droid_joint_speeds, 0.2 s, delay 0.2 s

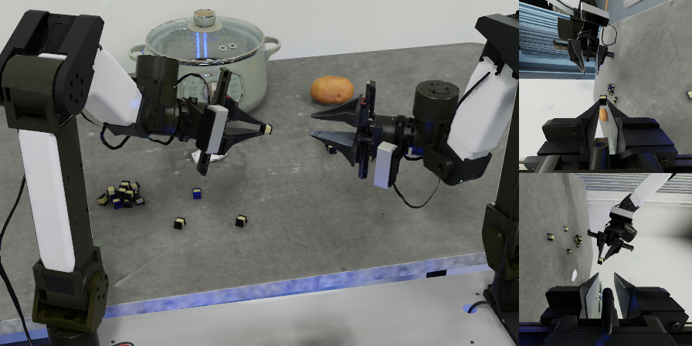R joints 17 90 16 76 -50 -91, 275 -83 161, 39 92 1, -1 -1 100, 27. L joints -26 91 44 19 47 107, 304 7 152, 20 -92 -33, -18 29 -94, 13. Camera -756 208 748, 83 -16 -53, -19 -98 0

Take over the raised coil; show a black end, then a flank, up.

[0.00, 0.00, 0.00, 0.00, 0.00, 0.00, 0.69, 0.01, 0.66, -0.27, 1.92, 0.07, -0.53, 1.00]
